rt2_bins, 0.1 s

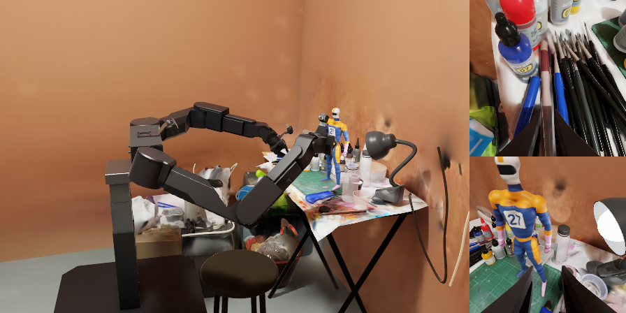R 779 -169 218, 78 58 -23, 60 -80 1, 30. L 752 243 24, 67 -16 -72, -24 -97 0, 14. Base. Camera 85 -1721 771, 19 92 -34, 98 -21 0

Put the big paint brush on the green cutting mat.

0 128 128 128 128 128 128 174 128 128 125 128 128 128 220 128 128 128
